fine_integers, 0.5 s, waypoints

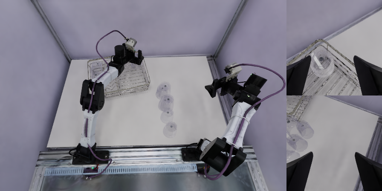R 298 -366 279, 85 40 -34, 43 -90 0, 90. L 624 33 175, 78 -59 -22, -60 -80 3, 89. Camera -156 -6 947, 51 1 -86, -3 -100 -2
29822,-36550,27911,-23251,-5326,-16322,8954,62446,3259,17529,20774,-6630,16405,8875

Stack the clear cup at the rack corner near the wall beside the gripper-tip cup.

29820,-36535,27918,-23247,-5336,-16324,8980,66162,4262,15178,19459,-7722,16487,8980
